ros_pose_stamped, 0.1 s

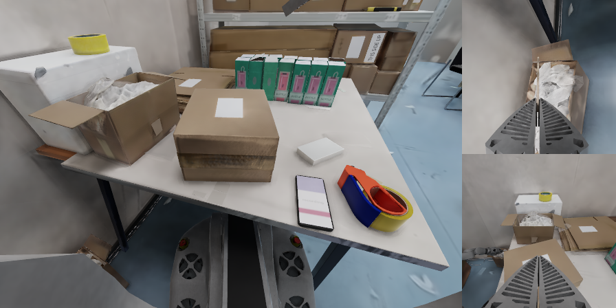R 255 -101 1153, 28 79 -55, 94 -35 -2, 0. L 3 673 391, 50 44 -75, -18 -79 -58, 3. Base. Camera -233 27 1162, 78 0 -63, -1 -100 -2
right_pose: {position: {x: 0.2547, y: -0.1010, z: 1.1527}, orientation: {x: -0.726, y: -0.500, z: -0.383, w: 0.278}}
right_gripper: {position: 0.0000}
left_pose: {position: {x: 0.0035, y: 0.6729, z: 0.3913}, orientation: {x: -0.920, y: 0.164, z: -0.222, w: 0.277}}
left_gripper: {position: 0.0030}
base: {forward: 0.0000, left: 0.0000, turn_left: 0.000}

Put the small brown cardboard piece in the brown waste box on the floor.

right_pose: {position: {x: 0.2546, y: -0.1009, z: 1.1528}, orientation: {x: -0.725, y: -0.500, z: -0.383, w: 0.278}}
left_pose: {position: {x: -0.0089, y: 0.7014, z: 0.3622}, orientation: {x: -0.932, y: 0.154, z: -0.165, w: 0.284}}
left_gripper: {position: 0.0000}
